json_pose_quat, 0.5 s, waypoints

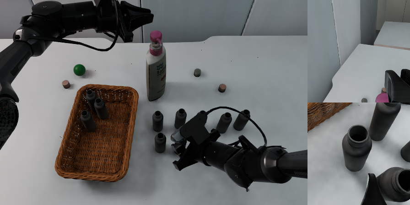R 285 -68 64, 54 46 -70, 64 -77 0, 41. L 495 22 319, 36 -91 -22, -93 -37 0, 9. Camera 3 2 696, 55 1 -84, 0 -100 -1
{"right": {"position": [0.285, -0.068, 0.064], "rotation": [0.133, -0.867, -0.315, -0.362], "gripper": 0.041}, "left": {"position": [0.495, 0.022, 0.319], "rotation": [0.350, 0.646, -0.439, 0.518], "gripper": 0.009}}

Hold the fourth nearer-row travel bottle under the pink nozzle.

{"right": {"position": [0.286, -0.068, 0.062], "rotation": [0.130, -0.868, -0.316, -0.360]}}
